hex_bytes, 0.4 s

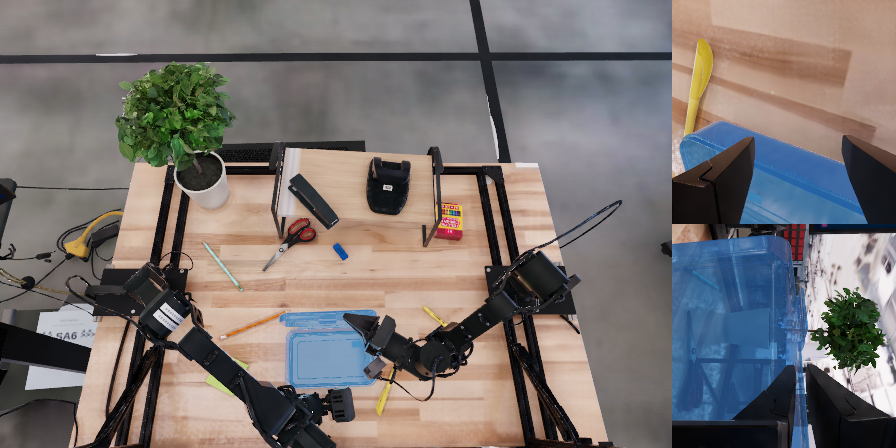R 37 871 185, -86 -1 51, 0 -100 -2, 5. L -4 998 31, 48 86 20, -86 50 -7, 45. Camera 1051, 1 91 42, 100 -1 0

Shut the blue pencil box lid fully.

8108027FB7DC7FE7FCFFF8137FA8407CD7C285D6F8
